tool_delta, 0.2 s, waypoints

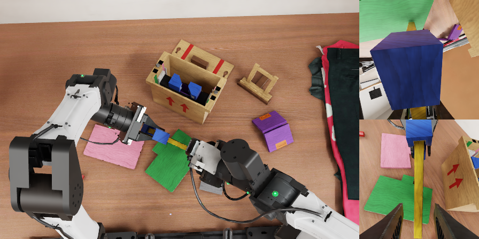R 39 733 191, -64 59 49, 43 -25 86, 35. L -55 744 244, 84 50 -20, 40 -33 86, 24. Camera 896, 0 93 36, 100 0 0

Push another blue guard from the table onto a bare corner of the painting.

R495499501499500500499 L500500500500500500476
